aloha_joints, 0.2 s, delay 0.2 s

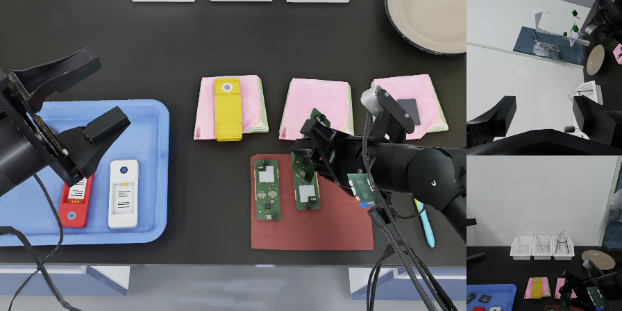R joints 21 73 -51 31 41 33, 271 -111 187, 39 51 -77, 34 69 63, 41. L joints 4 54 -55 -84 55 -22, 245 131 422, 64 -77 -2, -18 -12 -98, 71. Camera 5 -2 854, 38 1 -93, 0 -100 -1
[0.070, 0.938, -0.956, -1.469, 0.952, -0.386, 0.84, 0.373, 1.278, -0.885, 0.545, 0.722, 0.568, 0.48]

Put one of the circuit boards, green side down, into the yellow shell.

[0.070, 0.938, -0.956, -1.469, 0.952, -0.386, 0.86, 0.368, 1.228, -0.971, 0.801, 0.787, 0.535, 0.00]
